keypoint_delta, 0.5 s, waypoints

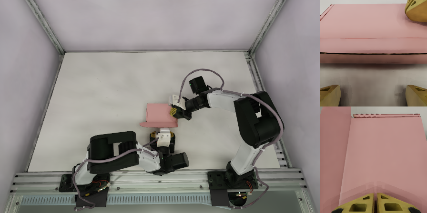R 55 797 408, -76 65 -3, -2 2 100, 0. L 8 836 322, -3 32 95, 100 2 2, 59. Camera 852, 0 87 49, 100 0 0

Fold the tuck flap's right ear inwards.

R501501499499498501499498501 L476470478482531487524489506
